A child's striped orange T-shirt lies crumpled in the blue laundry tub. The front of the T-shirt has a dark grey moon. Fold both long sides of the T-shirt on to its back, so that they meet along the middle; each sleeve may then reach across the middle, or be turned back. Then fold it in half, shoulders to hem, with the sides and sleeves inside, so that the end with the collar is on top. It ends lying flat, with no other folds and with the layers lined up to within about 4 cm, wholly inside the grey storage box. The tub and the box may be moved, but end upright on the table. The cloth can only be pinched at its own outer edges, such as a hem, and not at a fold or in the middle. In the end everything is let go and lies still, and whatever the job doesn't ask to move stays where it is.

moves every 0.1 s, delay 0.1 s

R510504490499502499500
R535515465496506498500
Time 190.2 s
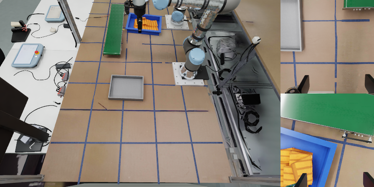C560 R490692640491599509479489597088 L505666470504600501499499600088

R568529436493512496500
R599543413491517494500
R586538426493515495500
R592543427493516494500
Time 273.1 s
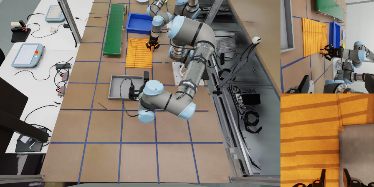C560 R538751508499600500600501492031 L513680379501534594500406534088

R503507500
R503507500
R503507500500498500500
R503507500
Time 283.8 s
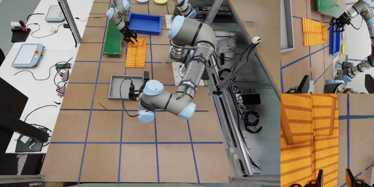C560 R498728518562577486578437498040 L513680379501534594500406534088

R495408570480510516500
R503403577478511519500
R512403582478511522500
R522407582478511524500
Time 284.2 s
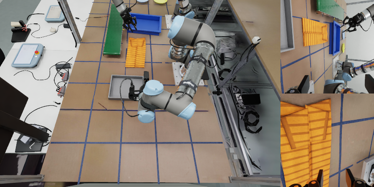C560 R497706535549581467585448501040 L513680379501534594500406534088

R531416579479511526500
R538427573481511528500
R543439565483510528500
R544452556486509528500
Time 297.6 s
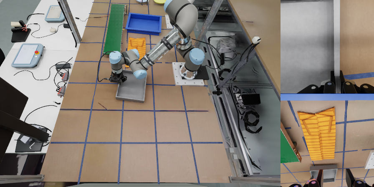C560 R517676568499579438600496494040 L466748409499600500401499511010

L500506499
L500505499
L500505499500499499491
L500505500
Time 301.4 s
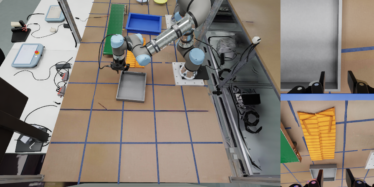C560 R517676568499579438600496494040 L471724419500600500400500508040

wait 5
L500500502500501500500
L501503506500505500500
L504507513500512500500
L506512522500520500500
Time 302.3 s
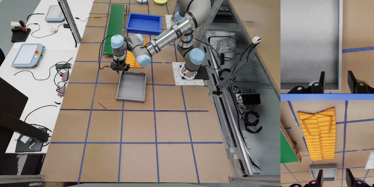C560 R517676568499579438600496494040 L471725419500600500400500510040

L510517530500528500500
L513521537500535500500
L517525544499542500500
L521528549499548500500
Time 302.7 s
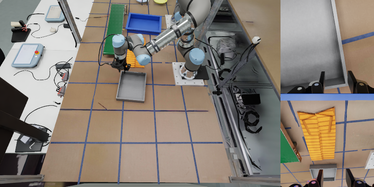C560 R517676568499579438600496494040 L474730427500600500406500534040

L525530552499552500500
L529531554500555500500
L532531555500557500500
L534531554500557500500
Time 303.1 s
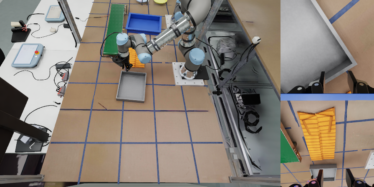C560 R517676568499579438600496494040 L480737439500600500429500571040

L535529552500556500500
L536528548500554500500
L535525544500550500500
L533522539500546500500
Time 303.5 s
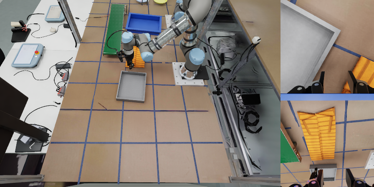C560 R517676568499579438600496494040 L488745452501600500469500595040

L529519533500540500500
L524515526500532500500
L518510519500524501500
L511506512500515501500
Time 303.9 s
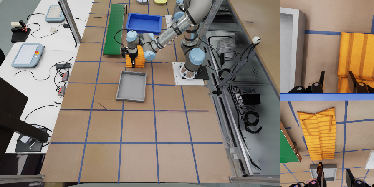C560 R517676568499579438600496494040 L495749460501600500500500600040

L506503507500509501500
L503501504500504500500
L501500502
hold
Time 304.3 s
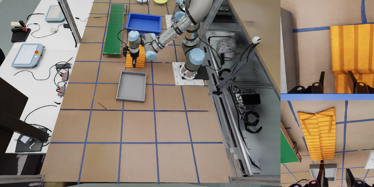C560 R517676568499579438600496494040 L497750461500600500507500600040

hold
hold
hold
L499500500500500501491
L499501500500500501491
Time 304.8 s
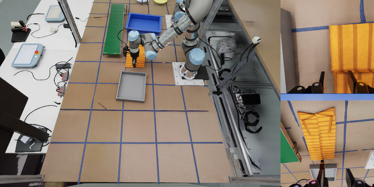C560 R517676568499579438600496494040 L497750462501600500507500600040

L499503500500499501491
L500504500
L501505500
L501506500500498500500
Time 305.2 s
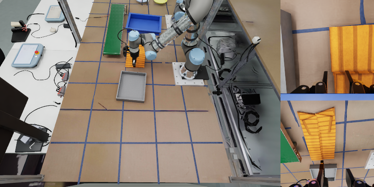C560 R517676568499579438600496494040 L496750462500600500507500600031

L501505501
L501505501
L501505501
L502506500
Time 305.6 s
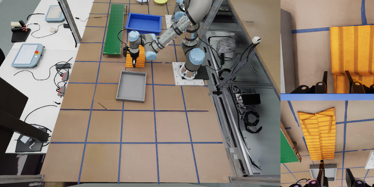C560 R517676568499579438600496494040 L496751462499600500506500600031

L502506500
L502506500499499499500
L501506500
L501505500
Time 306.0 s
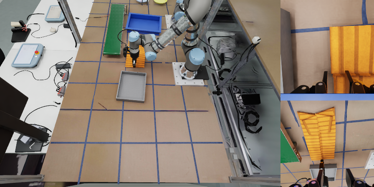C560 R517676568499579438600496494040 L496752462500600500506500600031

L501505500
L500505500
L500505500
L500505500
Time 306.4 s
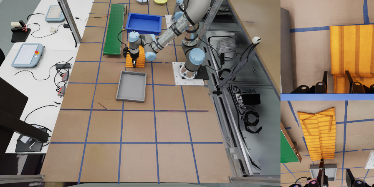C560 R517676568499579438600496494040 L496753462500600499505501600031

L501505500
L501506500
L501505500
L501506500
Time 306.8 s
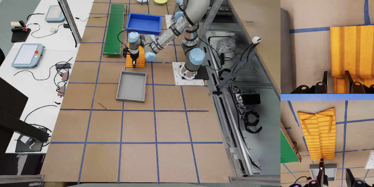C560 R517676568499579438600496494040 L496754462500600499505501600031

L501506500
L501506500
L502506500
L502506500
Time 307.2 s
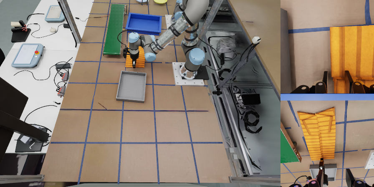C560 R517676568499579438600496494040 L496755462500600499505501600031

L502506500
L502505500
L500500500
hold
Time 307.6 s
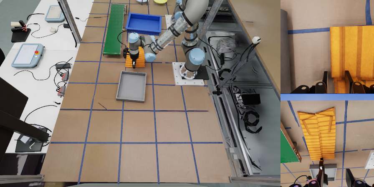C560 R517676568499579438600496494040 L496755462499600499505501600031

hold
hold
hold
L500500500500500501470
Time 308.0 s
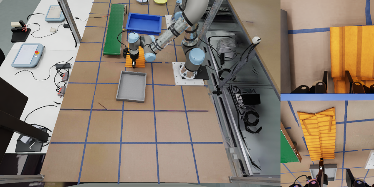C560 R517676568499579438600496494040 L496755462500600499505501600031

L500500500500500501470
L500500500500500501470
hold
L501501500500500500479
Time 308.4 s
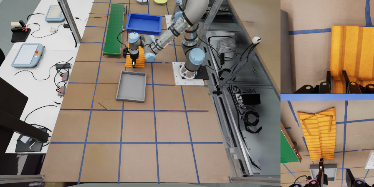C560 R517676568499579438600496494040 L495755462499600499505501600012

L501501500500500500489
L501501500500500500489
L501501500500500500489
hold
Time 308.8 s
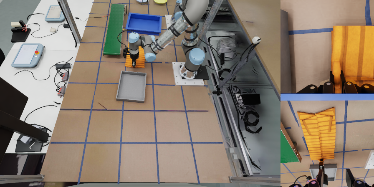C560 R517676568499579438600496494040 L496755462499600499505501600012

hold
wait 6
L500478490
L499457480
L497445464
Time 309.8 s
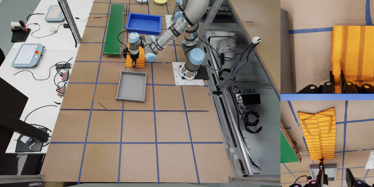C560 R517676568499579438600496494040 L496753461499600499505501600012

L495439451500501500490
L496453453
L496467458500502499490
L497479465
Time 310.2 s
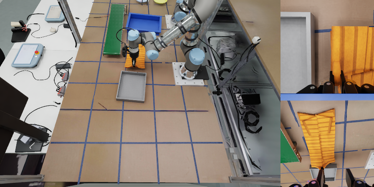C560 R517676568499579438600496494040 L495740450500600499506501600012

L497487470
L497492472
L498494474501501500490
L498495474
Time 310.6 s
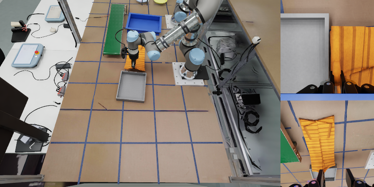C560 R517676568499579438600496494040 L495738443500600499507501600012

L498495476
L497496476500501500490
L497496476
L497497475
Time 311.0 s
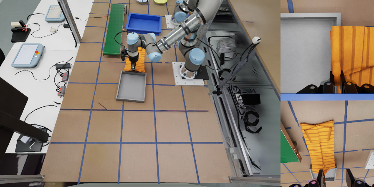C560 R517676568499579438600496494040 L495737437500600500507500600012

L497498474500501500490
L497498474
L497499474
L497499475500502500490
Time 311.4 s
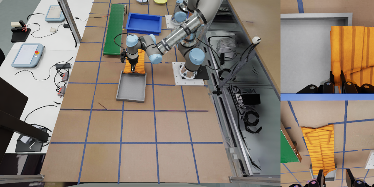C560 R517676568499579438600496494040 L494736431500600500508500600012

L498499475
L497500475
L497501475
L497501475
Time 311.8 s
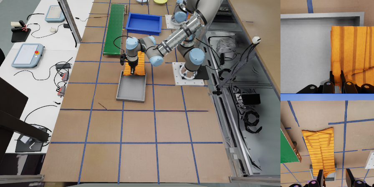C560 R517676568499579438600496494040 L494736425500600500509500600012

L497502475
L497502474
L497502474
L496502474
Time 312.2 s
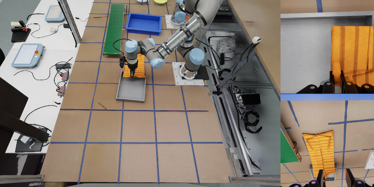C560 R517676568499579438600496494040 L493737420501600500509500600012

L496503474
L497502480
L497502480
L497502480
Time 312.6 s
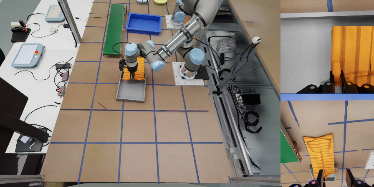C560 R517676568499579438600496494040 L493738415501600500509500600012

L497503478
L496503477
L496503476
L496503475
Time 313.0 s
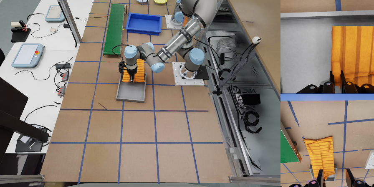C560 R517676568499579438600496494040 L492738409501600500509500600012

L496503475
L496503475
L497503480
L497503480
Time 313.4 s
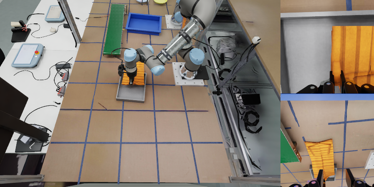C560 R517676568499579438600496494040 L492739403501600500509500600012

L497503480
L497504478
L497504477
L496505476
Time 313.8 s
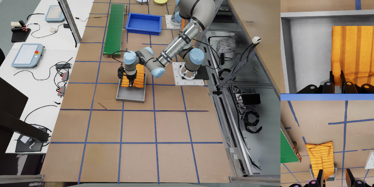C560 R517676568499579438600496494040 L491740399501600500509500600012

L496505475
L496505475
L496504475
L497503481
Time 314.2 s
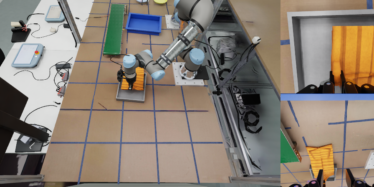C560 R517676568499579438600496494040 L491741393501600500509500600012

L497504482
L498504483
L498505484
L498505484
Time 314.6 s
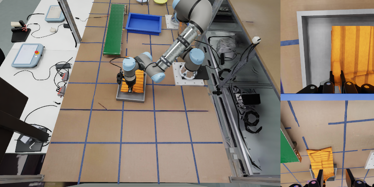C560 R517676568499579438600496494040 L490742389501600500509500600012

L497505485
L497505486
L497504487
L498504488
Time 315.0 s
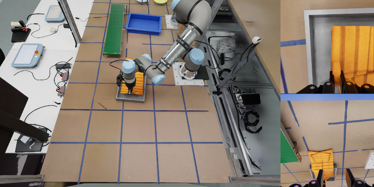C560 R517676568499579438600496494040 L490744385501600500509500600012

L498503489
L498503490
L498503491
L498503492
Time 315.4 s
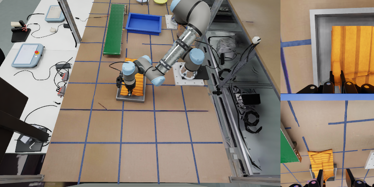C560 R517676568499579438600496494040 L490744383501600500509500600012

L498502492
L498502493
L499502494
L499502494
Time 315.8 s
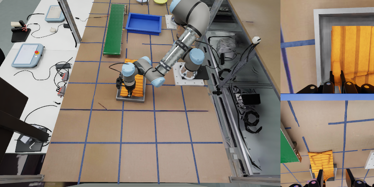C560 R517676568499579438600496494040 L490745382501600500509500600012

L499501495
L499501495
L498501495
L498501495
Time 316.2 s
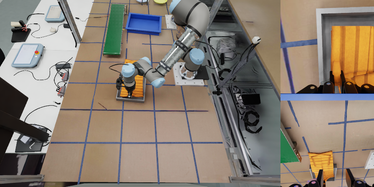C560 R517676568499579438600496494040 L490746381501600500509500600012

L498501495
L499501495
L499501495
L499501495
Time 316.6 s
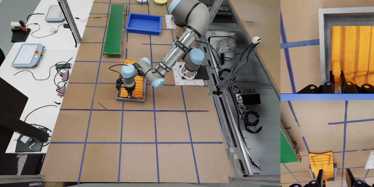C560 R517676568499579438600496494040 L489746380501600500509500600012

L499501495
L499501496
L499501497
L499501498
